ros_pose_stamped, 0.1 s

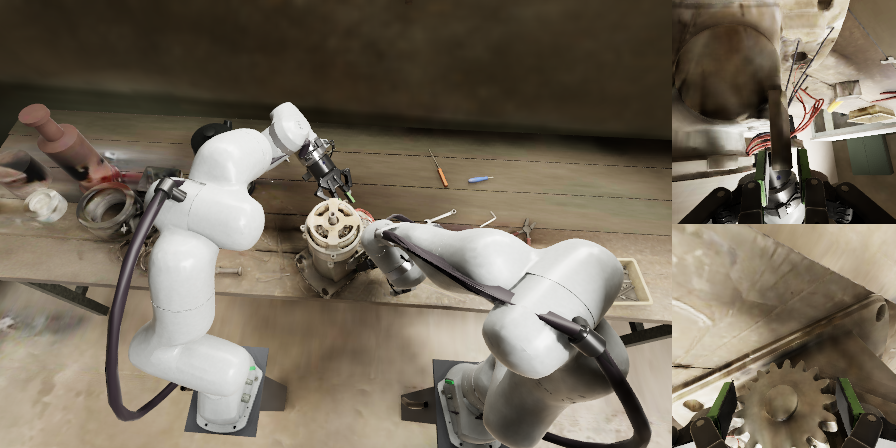R 340 -47 77, 11 42 -90, -46 82 33, 87. L 501 37 189, -53 -61 -59, 72 -69 6, 28. Camera -85 32 1154, 47 3 -88, 6 -100 0
right_pose: {position: {x: 0.3400, y: -0.0472, z: 0.0765}, orientation: {x: -0.222, y: 0.949, z: 0.199, w: 0.103}}
right_gripper: {position: 0.0873}
left_pose: {position: {x: 0.5009, y: 0.0366, z: 0.1892}, orientation: {x: 0.826, y: 0.339, z: -0.403, w: 0.202}}
left_gripper: {position: 0.0279}

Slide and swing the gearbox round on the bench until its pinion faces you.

right_pose: {position: {x: 0.3448, y: -0.0455, z: 0.0781}, orientation: {x: -0.283, y: 0.930, z: 0.203, w: 0.117}}
right_gripper: {position: 0.0876}
left_pose: {position: {x: 0.4997, y: 0.0364, z: 0.1746}, orientation: {x: 0.830, y: 0.352, z: -0.392, w: 0.183}}
left_gripper: {position: 0.0276}
